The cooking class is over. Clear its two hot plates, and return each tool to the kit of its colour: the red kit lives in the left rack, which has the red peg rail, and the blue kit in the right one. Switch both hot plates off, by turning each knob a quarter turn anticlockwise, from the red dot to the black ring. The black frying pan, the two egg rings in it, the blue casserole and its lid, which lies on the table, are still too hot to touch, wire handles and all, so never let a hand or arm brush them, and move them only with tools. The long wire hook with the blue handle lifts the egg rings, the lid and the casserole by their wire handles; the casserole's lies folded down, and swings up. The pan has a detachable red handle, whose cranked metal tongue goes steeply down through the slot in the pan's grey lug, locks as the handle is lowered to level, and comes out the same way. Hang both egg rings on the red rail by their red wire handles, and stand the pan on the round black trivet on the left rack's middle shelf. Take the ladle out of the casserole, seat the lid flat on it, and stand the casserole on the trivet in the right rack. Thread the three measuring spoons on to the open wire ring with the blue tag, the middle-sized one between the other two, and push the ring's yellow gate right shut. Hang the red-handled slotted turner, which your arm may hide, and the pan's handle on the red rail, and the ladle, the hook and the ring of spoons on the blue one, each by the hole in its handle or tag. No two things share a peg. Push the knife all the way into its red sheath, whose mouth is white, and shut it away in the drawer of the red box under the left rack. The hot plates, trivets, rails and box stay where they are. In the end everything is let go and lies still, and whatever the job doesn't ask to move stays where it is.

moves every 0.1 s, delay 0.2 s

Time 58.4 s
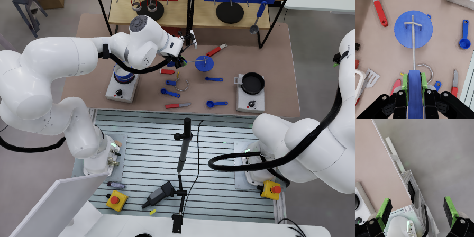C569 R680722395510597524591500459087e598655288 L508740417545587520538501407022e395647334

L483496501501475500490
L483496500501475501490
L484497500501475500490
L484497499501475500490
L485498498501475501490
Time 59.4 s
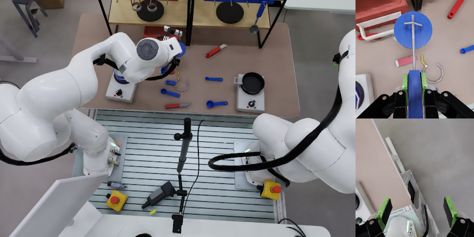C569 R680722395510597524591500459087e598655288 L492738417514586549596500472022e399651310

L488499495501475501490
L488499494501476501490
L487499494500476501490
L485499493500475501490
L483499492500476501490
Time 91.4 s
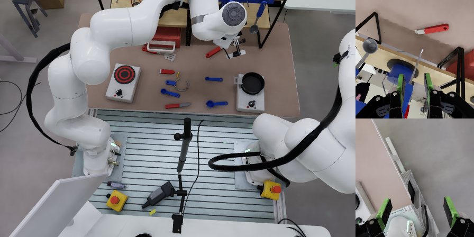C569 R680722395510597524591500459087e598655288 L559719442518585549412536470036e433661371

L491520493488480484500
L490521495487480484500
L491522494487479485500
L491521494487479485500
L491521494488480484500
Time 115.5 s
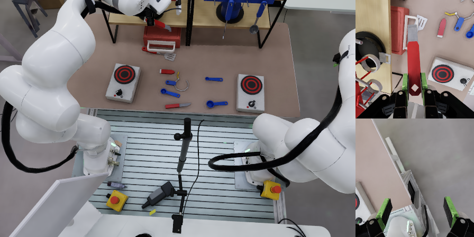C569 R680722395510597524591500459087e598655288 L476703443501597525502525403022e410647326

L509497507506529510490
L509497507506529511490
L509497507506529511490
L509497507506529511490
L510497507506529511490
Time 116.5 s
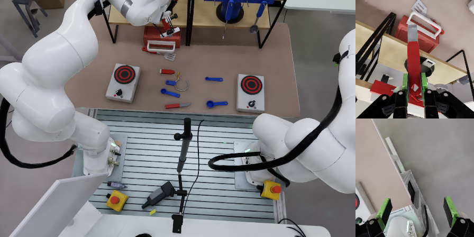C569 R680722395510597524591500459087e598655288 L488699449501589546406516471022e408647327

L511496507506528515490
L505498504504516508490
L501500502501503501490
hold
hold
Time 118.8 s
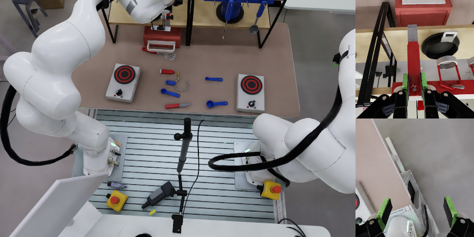C569 R680722395510597524591500459087e598655288 L492701464503582557400500505022e411647336

L500501502
hold
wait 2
R500500500500500500460 L500500501501500500514
R500500500500500500460 L500500501501500500514
R500500500500500500460 L500500500501500500514
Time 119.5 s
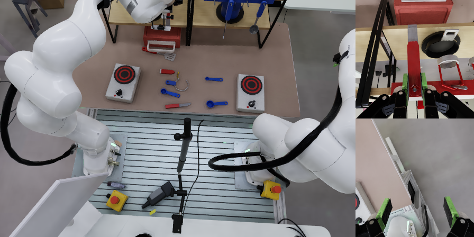C569 R680722395510597524591500459084e598655288 L492702465503582557400500505022e411647337

R500500500500500500460 L500500500500500500507
R500500500500500500468
R500500500500500500478
R500500500500500500488
hold
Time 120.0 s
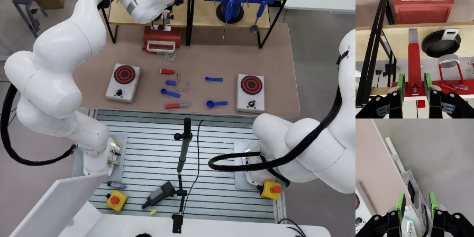C569 R680722395510597524591500459034e598655288 L492702465503582558400500505036e411647337

hold
hold
hold
hold
hold
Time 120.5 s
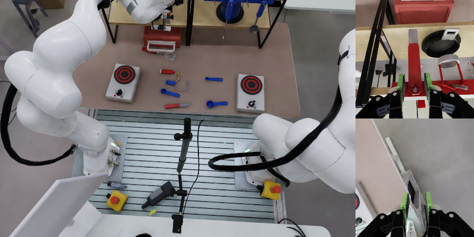C569 R680722395510597524591500459032e598655288 L492702465503582558400500505036e411647337

hold
hold
R480509495496504503500 L499493484
R459518491492507506500 L499485469
R447522489490507507500 L494492452500495500500
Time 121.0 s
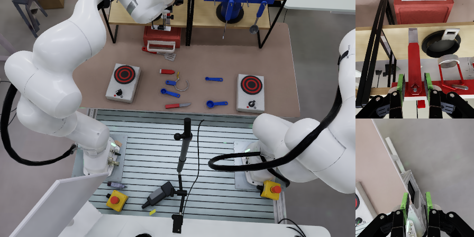C569 R678723395509597522590501457032e597655288 L492701464503582558400500505036e410647333

R451520489491508506500 L490506448500490499500
R452520488491508507500 L482524459499481499500
R451520489491508507500 L474528470499472498500
R451520489491508507500 L471530477499469498500
R451520490491507506500 L473530475500469498500
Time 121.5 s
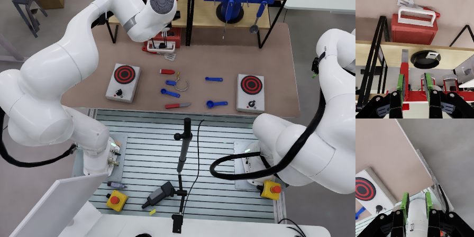C569 R651735390497600503583504444032e594657286 L483705441489583555403502477036e406648320

R450521490491507506500 L471529473500469498500
R450521490491508507500 L472528473499469498500
R451520489491508507500 L473529473498469497500
R451520490491508507500 L473529474499469497500
R450521490491508507500 L474530473499470497500
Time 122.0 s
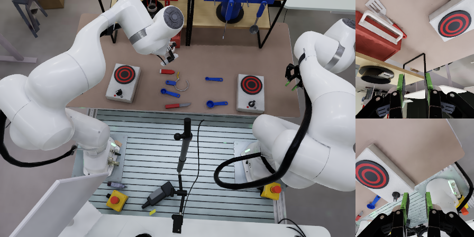C569 R627745385485598489575504434032e593657286 L469720429466585541428504431036e408649317

R451521491490508507500 L474531473499470497500
R451521491490507507500 L474530473499469497500
R451520491491507507500 L474529473499469497500
R471512495495505504500 L474529473498470497500
R492504500 L473529473499470497500
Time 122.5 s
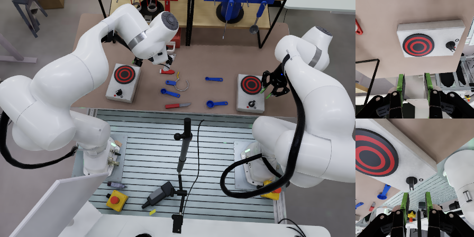C569 R599756380468591474563500422032e595655288 L453737413454588511485505401036e410649316

R502498502 L473530473499469497500
L474530472499469497500
L475530473499470497500
L475530473499470497500
L485518485500483498500
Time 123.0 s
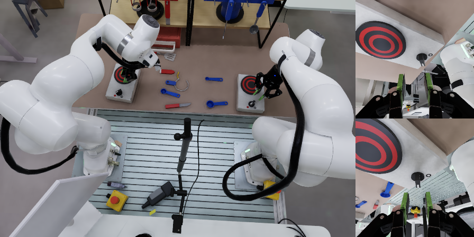C569 R597757380467591474562500421032e596655289 L438753399460590482543501410036e410649314

L496506497500496499500
L504497502
hold
hold
hold
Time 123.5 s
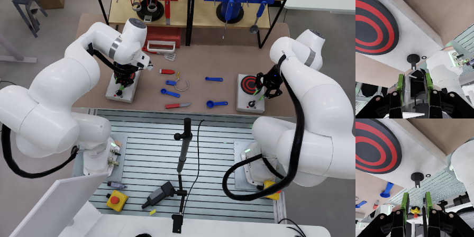C569 R597757380467591474562500421032e596655289 L435757395465590476556500417036e410650312

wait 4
R497509497 L496509498500500500492
R494516495 L493516496500500500492
R493516497 L494516496500500500494
R493512499 L496511497
R495509499 L497508498
R495511498 L496510497
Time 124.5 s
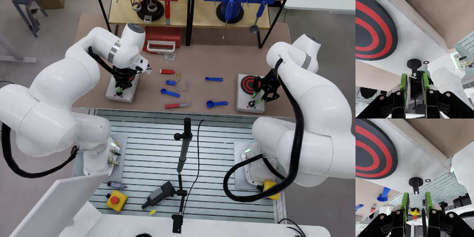C569 R595763378467591473562500422032e596655289 L432763394465590476556500417028e410650313

R495509499 L497508498
R495507500 L498506499
R496507500 L498506499
R496507499 L497507498
R496507499 L497507498
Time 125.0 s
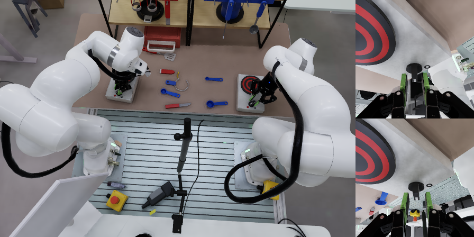C569 R594767377467591473562500422032e596655289 L431767393465590476556500417028e410649313

R497504500 L498503499
R498502501
R498500502
R498500502
Re496500501
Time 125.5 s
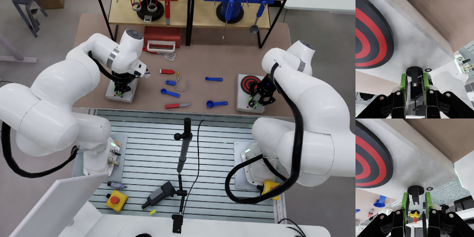C569 R593769377467591474562500421032e596655289 L430769392465590476556500417028e410649314

Re495501500
hold
hold
hold
hold
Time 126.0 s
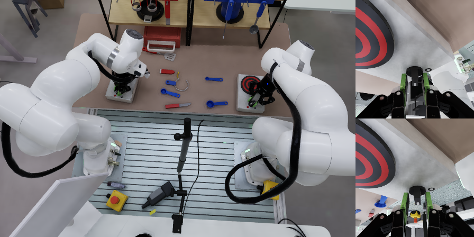C569 R593769377467591474562500421032e596654290 L430768392465590476556500417028e410649314

R500500499500500500468 L500500500500500500472
R500500499500500500468 L500500500500500500473
R500500500500500500472 L500500500500500500474
R500500500500500500482 L500500500500500500485
R500500500500500500489 L500500500500500500490
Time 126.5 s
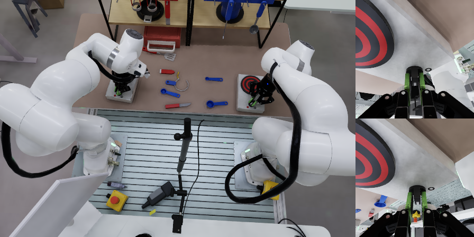C569 R593769377467590474562500421011e596654290 L430768392465590476556500417011e410649314

R500500500500500500489 L500500500500500500490
R500500500500500500489 L500500500500500500490
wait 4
R501500500500488500490 L501500500500489500490
R501500499500477500490 L501500500501478500490
R501500500499473499490 L502500499499474499490
R501500500499474500490 L502500500499474499490
R501500500500474499490 L502500500499474500490
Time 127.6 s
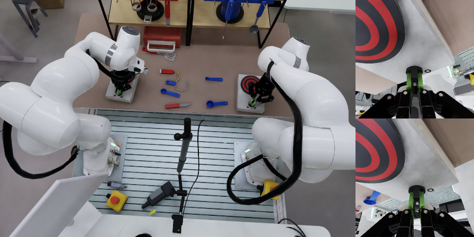C569 R593769376475591466581500441011e598652294 L430768392472591468576500434011e411649316

R501500500500474499490 L502500500500474500490
R501500500500474499490 L502500500500474500490
R501500500499475500490 L502501500500474499490
R501500500499474500490 L502501500500474499490
R501500501499474500490 L502501501500474500490
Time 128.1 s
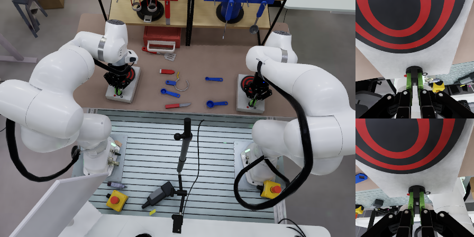C569 R593769376494591459599500486011e601650301 L431768392491590458598500478011e412648318

R501500501500474499490 L502501501501474500490
R501500501500474499490 L502501501501474500490
R501500501500474499490 L502501501501474500490
R500500501500474499490 L502501501500474500490
R500500501500474500490 L502501501500474500490
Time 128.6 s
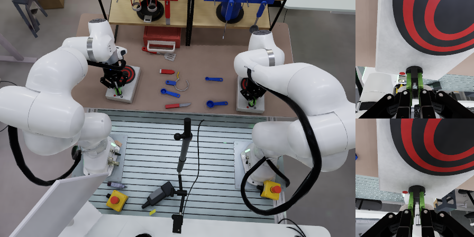C569 R594769376515591460593500535011e603649302 L432768392511590459596501527011e412649315

R501500501501474500490 L502501501501473499490
R501500501501486500490 L501501501501485499490
R501500500501497499490 L500501501501497500490
hold
hold
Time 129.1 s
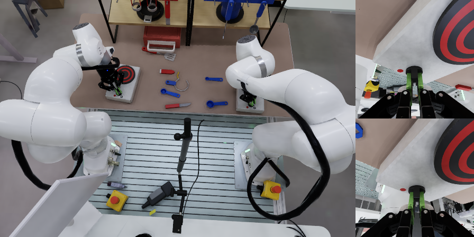C569 R594769376527591468577500563011e605650299 L432768392524590465582500557011e413651310

hold
hold
hold
hold
hold
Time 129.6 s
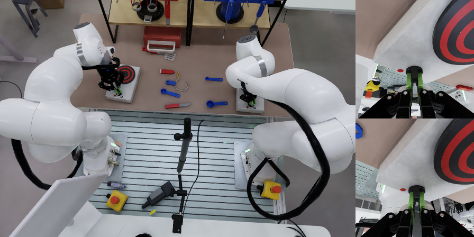C569 R594769376527591467577500563011e604650300 L432768392524590465582501557011e413651310

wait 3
R500500501500500500526 L501501501501500500520
R500500501500500500526 L501501501501500500520
R500500501500500500526 L501501501501500500520
R499500499500500501516 L501499497499500499510
R499500499500500501507 L500498499
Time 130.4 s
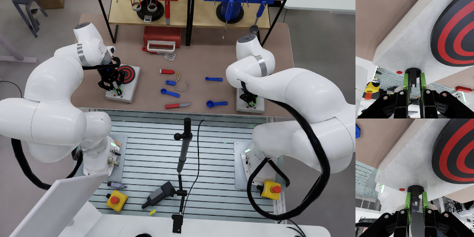C569 R594768377527590467577499563030e605650300 L432769392523591465582500557029e413650311

hold
hold
hold
hold
hold
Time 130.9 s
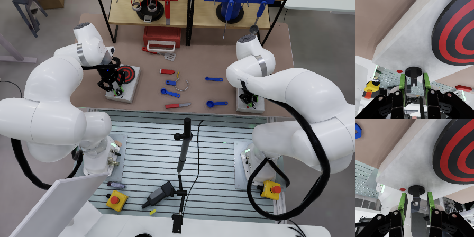C569 R594768377527591467577500563038e605650300 L432769392524591465582500557030e413651311

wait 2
R494484506 L496485506
R489469512 L491469513500499501500
R474465517500495501500 L494468524504491507500
R464476519501490503500 L501481531507483512500
R453492520502486504500 L509499531510479515500
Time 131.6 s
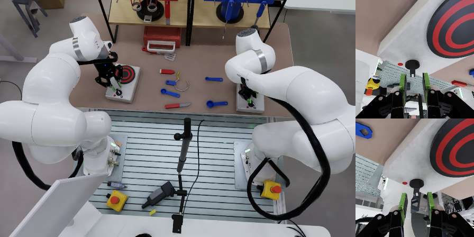C569 R589759381526591469575500566038e605649301 L430759398523592469579501562030e414651309

R451496523502485505500 L510504532510478515500
R449498523502485505500 L510506533510478515500
R449498523502485505500 L511506534510477514500
R449497523503484505500 L510507536510477512500
R450497523503484505500 L510509538511477510500
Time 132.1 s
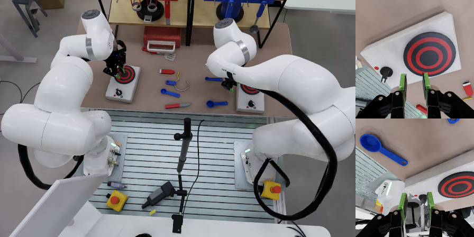C569 R564756393525595481554503584038e603647312 L436759415506600494546503589030e420653308

R450497523503484504500 L511511541512478506500
R450498524502484504500 L511512541512478504500
R449498524502485505500 L511513542513479500500
R450498524503485505500 L511514543514480498500
R472499514502491502500 L511515543514480497500
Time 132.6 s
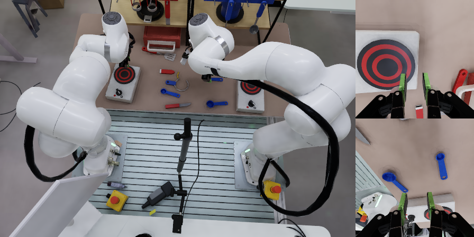C569 R537754406519598494526501597038e598647326 L442764435495599516506484599030e427652318

R492501504 L511516542514481497500
R504500501 L513515544514481497500
R501499501 L512515543514480496500
L508509526508489498500
L505503508502498500500
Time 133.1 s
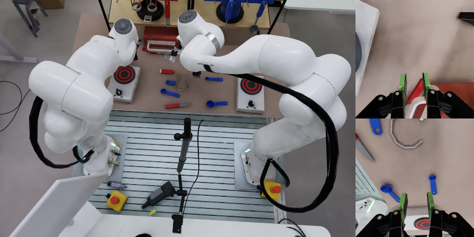C569 R530754410517598497518500598038e596647332 L447771455493593536471463588030e430651333

L504499499
L503499500
hold
hold
hold
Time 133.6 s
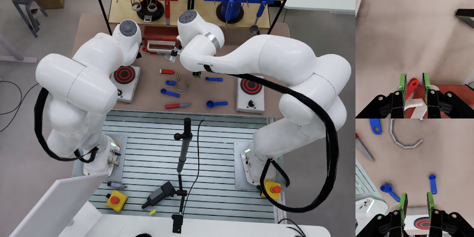C569 R530754410517598497518500598038e596647332 L448772459492591540466460585030e433652340

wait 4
L501507510501500500470
L501513521500500500470
L500517529500500499473
L500515529500500499482
L506513520500501500492
L512510515
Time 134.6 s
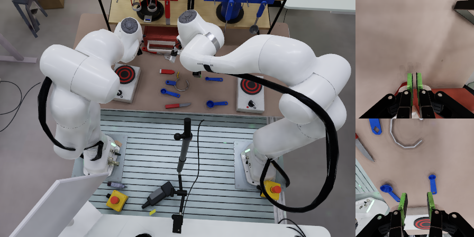C569 R530754410517598497518500598038e596647332 L448777467492591540465460585005e434653348

L513504508
L508502503
L505500496
L504500492
L502500486498499500500
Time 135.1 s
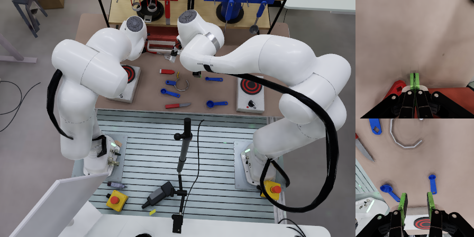C569 R530754410517598497518500598038e596647332 L454780471492591540466460585000e438656353

L500500481496499499500
L500499480495499499500
L500499480495499499500
L501500481495499499500
L503500481495499499500
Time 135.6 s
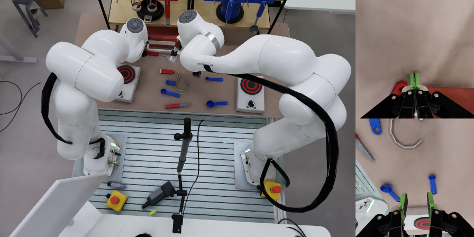C569 R530754410517598497518500598038e596647332 L454781464493593535464465587000e435654350

L503500482496499499500
L505500482496499499500
L507500482495500499500
L507500483495500498500
L507499485495499498500
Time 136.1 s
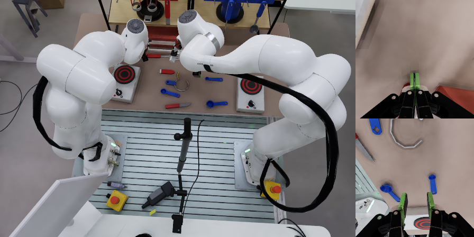C569 R530754410517598497518500598038e596647332 L457781453494596526462474589000e430652346

L508500485496499499500
L509500486496499499500
L510500486496499499500
L501491492497499498500
L495481497499499496500
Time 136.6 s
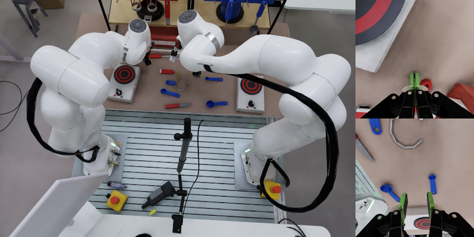C569 R530754410517598497518500598038e596647332 L461781445496598518460482590000e427650343

L500478499501499489500
L510482497502498484500
L515485497503497481500
L513484499503497481500
L515483498503497481500
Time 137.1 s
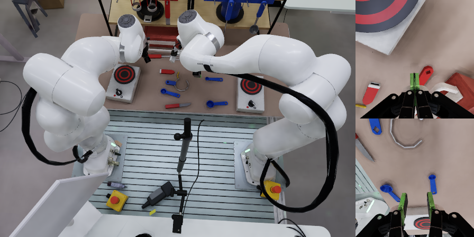C569 R530754410517598497518500598038e596647332 L465772444516597519453491588000e424649336

L514483498503497481500
L508490499502499489500
L501497499
hold
hold
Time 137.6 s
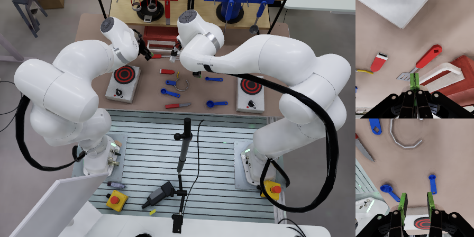C569 R530754410517598497518500598038e596647332 L470765444538590523449500586000e421648332

hold
hold
L490506506504504509500
L482512512508508517500
L479516516510508520500
L480516516510508519500
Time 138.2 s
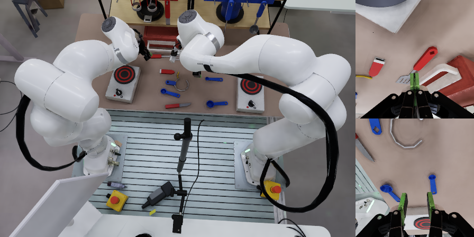C569 R530754410517598497518500598038e596647332 L466767446529592526455489589000e422649333

L480515516511508519500
L480515515511508519500
L483516516510508516500
L486516517509508514500
L496514516507506508500
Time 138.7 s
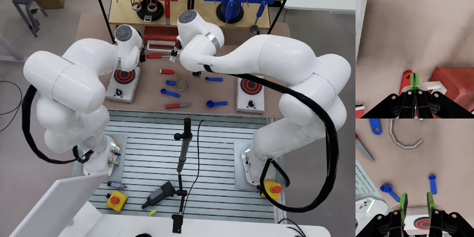C569 R530754410517598497518500598038e596647332 L456775454504591542478460589000e426650341

L504513513505504503500
L511507507502503500500
L510503502
L514500498
L513501496
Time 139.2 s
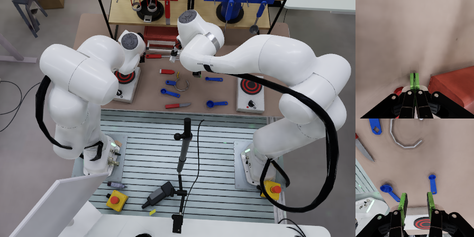C569 R530754410517598497518500598038e596647332 L458780460501587549488452587000e433653347

L510501492498498500500
L509501489496497499500
L509499487492496499500
L509500486489496498500
L509500485485496497500
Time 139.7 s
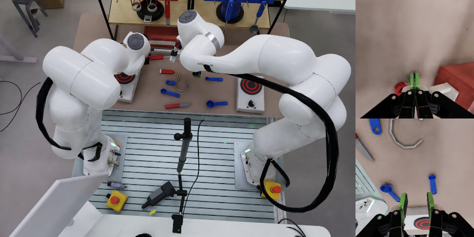C569 R530754410517598497518500598038e596647332 L463781455500590543484457589000e433652345

L508500484484495497500
L504492489487496497500
L502485494492498497500
L504483495495499490500
L508484492496500483500
